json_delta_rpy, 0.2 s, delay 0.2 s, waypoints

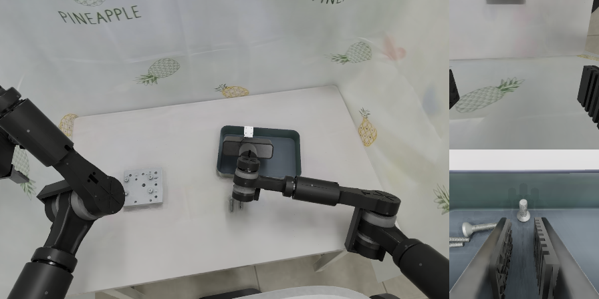R 621 -133 38, 68 -17 -72, -25 -97 -1, 15. L 462 397 349, -1 0 -100, -100 2 1, 80. Camera 73 37 943, 50 -9 -86, -17 -99 0

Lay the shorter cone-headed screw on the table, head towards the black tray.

{"right": {"position": {"x": 5.9, "y": -1.0, "z": -2.0}, "rotation": {"roll": -0.3, "pitch": -0.1, "yaw": 0.3}, "grip": 0.19}, "left": {"position": {"x": 0.0, "y": -0.8, "z": -0.1}, "rotation": {"roll": 0.0, "pitch": 0.0, "yaw": -0.1}}}
